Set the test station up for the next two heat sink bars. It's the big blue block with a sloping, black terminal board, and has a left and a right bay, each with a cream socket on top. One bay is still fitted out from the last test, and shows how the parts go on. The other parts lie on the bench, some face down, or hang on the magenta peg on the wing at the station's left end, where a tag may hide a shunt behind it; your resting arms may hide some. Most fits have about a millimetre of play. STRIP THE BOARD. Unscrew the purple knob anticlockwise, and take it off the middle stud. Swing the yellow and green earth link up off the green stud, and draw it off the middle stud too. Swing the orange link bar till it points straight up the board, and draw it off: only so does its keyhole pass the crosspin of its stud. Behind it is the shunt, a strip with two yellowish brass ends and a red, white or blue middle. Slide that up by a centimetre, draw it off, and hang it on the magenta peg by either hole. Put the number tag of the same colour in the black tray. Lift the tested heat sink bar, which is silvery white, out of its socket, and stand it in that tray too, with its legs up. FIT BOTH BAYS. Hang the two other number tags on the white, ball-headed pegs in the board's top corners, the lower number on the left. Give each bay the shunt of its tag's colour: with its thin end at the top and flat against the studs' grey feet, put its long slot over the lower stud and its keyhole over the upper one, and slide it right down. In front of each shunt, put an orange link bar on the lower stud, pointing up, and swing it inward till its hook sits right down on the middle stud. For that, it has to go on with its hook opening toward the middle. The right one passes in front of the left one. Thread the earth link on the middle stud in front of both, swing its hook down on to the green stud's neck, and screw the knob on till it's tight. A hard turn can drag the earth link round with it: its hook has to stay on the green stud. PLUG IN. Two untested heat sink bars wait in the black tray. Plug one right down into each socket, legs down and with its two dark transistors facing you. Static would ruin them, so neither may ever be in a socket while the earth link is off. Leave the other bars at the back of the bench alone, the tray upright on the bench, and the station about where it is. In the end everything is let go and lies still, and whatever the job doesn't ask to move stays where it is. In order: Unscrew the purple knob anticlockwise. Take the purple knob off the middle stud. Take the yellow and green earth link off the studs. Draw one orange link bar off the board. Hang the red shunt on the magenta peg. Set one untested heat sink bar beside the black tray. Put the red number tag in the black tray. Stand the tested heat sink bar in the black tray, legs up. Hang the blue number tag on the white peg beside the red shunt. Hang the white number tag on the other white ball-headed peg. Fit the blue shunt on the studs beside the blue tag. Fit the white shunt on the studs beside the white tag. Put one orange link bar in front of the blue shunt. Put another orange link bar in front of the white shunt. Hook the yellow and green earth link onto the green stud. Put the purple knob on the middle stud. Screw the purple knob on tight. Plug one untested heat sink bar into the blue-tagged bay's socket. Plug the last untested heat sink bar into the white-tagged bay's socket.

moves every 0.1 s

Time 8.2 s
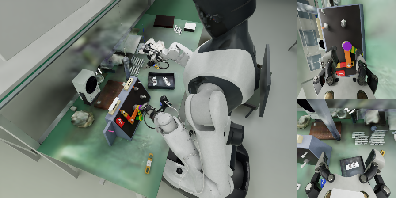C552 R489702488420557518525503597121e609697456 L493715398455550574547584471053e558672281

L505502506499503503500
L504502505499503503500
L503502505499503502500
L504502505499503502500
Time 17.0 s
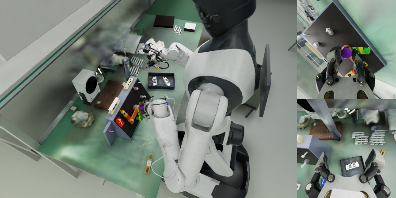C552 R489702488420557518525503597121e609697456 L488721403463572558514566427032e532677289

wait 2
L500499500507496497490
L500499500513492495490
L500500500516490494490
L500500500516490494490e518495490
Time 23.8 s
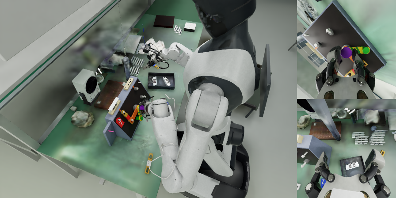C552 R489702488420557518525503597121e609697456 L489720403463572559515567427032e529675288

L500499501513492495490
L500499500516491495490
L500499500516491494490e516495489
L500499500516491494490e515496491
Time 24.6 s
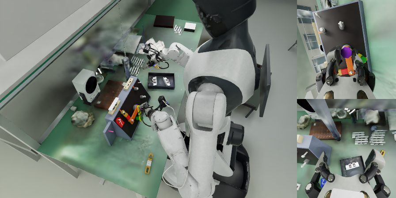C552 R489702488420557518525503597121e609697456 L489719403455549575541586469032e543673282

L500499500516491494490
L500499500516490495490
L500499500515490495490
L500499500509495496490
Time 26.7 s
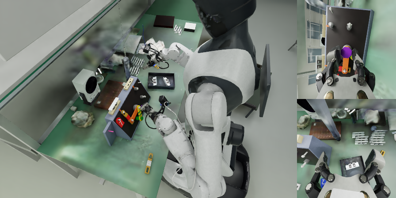C552 R489702488420557518525503597121e609697456 L491717403448535578550586495032e552673282

L505498498
L505499498
L505499498
L505498497
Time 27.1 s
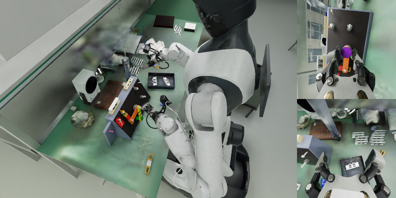C552 R489702488420557518525503597121e609697456 L493716402448534578550587495032e553672281

L505499497
L505499497
L505499498
L504499498
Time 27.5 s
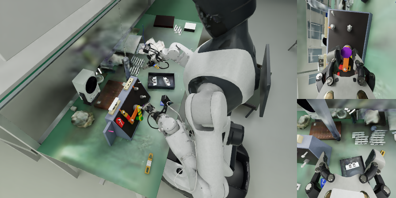C552 R489702488420557518525503597121e609697456 L494715402448534578550587495032e553671280

L502500499
hold
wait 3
L507504486499499493490
L513506472498498486490
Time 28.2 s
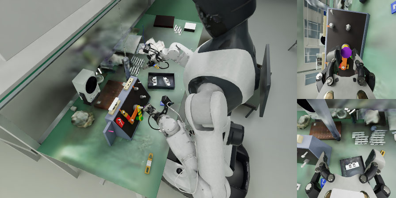C552 R489702488420557518525503597121e609697456 L497716398450539577556583495032e553668278

L510504477498499489490
L508505478498499489490
L509508473498498484490
L508511471498497483490
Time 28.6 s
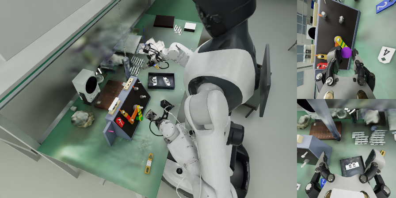C552 R489702488420557518525503597121e609697456 L500718389456549575570571495032e553660271

L506512473498497483490
L504514475497497483490
L501513477496497483490
L499514478496497483490
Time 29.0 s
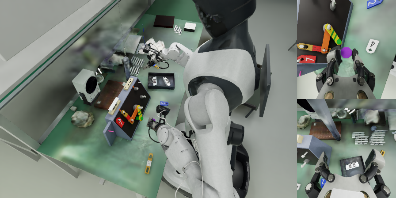C552 R489702488420557518525503597121e609697456 L503724378469563571588547497032e550651267

L497515479496497484490
L494517480495497484490
L493518481495497483490
L490516484495497486490
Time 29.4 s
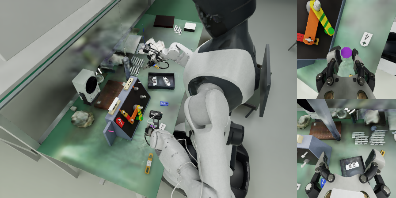C552 R489702488420557518525503597121e609697456 L502732371484574566598522499032e547650266

L489514487495497489490
L491511491496497491490
L493506495498499495490
L495505497499499496490
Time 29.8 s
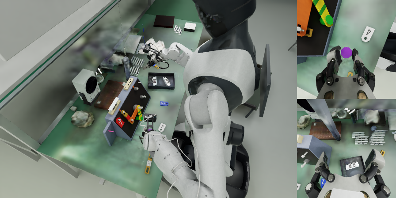C552 R489702488420557518525503597121e609697456 L500736367491578562599511500032e544653267

L496506497498499495490
L496507496498499495490
L496505497498499496490
L496505497498499496490
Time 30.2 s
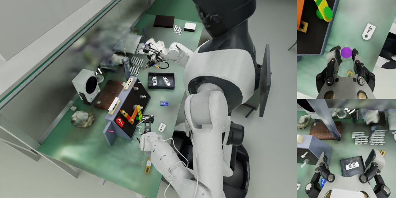C552 R489702488420557518525503597121e609697456 L499738365496581559600504501032e542654268

L496504498499499497490
L496505498499498497490
L498504498499499497490
L499502500
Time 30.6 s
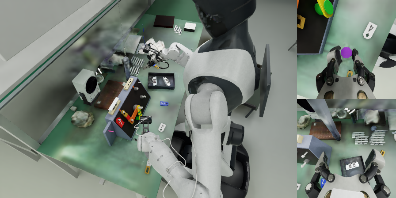C552 R489702488420557518525503597121e609697456 L498740365499582557600500502032e541656269

hold
hold
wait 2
L500502500
L500505500
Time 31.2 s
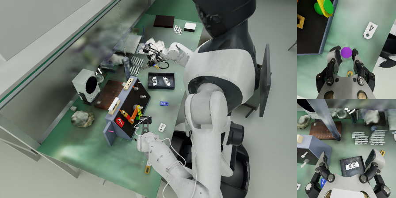C552 R489702488420557518525503597121e609697456 L498740365499582557600500503032e541656270

L500506500
L500506500
L500504500
L500504500
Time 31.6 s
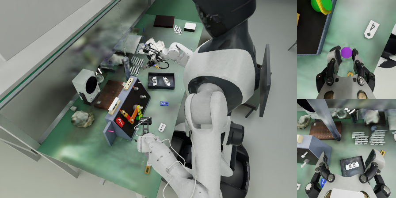C552 R489702488420557518525503597121e609697456 L498742365499582557600500503032e541658270

L499505501
L500506501
L500506500
L500504500
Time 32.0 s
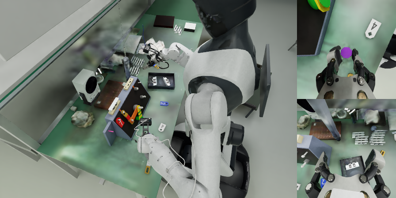C552 R489702488420557518525503597121e609697456 L498745365499582557600500503032e541659271

L499504500
L499504501
L500505500
L500505500
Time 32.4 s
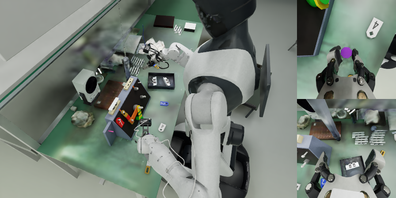C552 R489702488420557518525503597121e609697456 L498746365499582557600500503032e542660272

L500505500
L500503501
L500502501
L500502500
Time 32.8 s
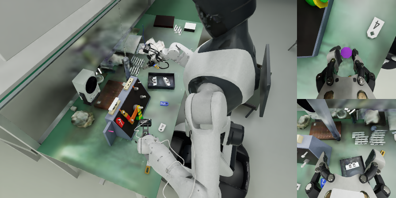C552 R489702488420557518525503597121e609697456 L498747365499582558600500503032e542661272

L500503499
L500503499
L500500500
hold
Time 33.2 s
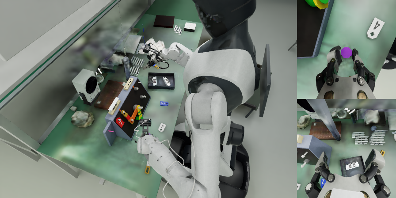C552 R489702488420557518525503597121e609697456 L497747365499582558600500502032e542661272

hold
hold
hold
L500500500501500500514
L500500500501500500513
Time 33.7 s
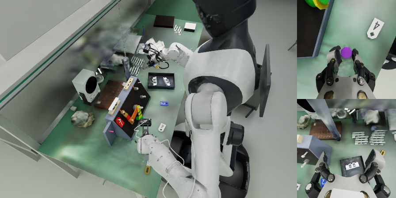C552 R489702488420557518525503597121e609697456 L498747365499581558600500503038e542661272

L500501499500500500510
hold
hold
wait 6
L500491500
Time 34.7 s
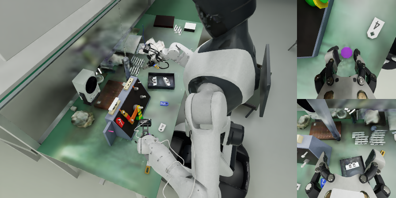C552 R489702488420557518525503597121e609697456 L498747365499581558600499503044e542660272

L500482500
L499472501
L500468501
L499470504502496506500
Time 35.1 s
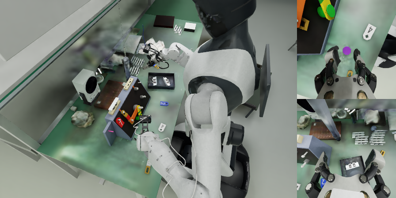C552 R489702488420557518525503597121e609697456 L497736366496581558600501504044e542655269

L499474508504492511500
L503477515505490511500
L502477522505488510500
L500482528504487509500
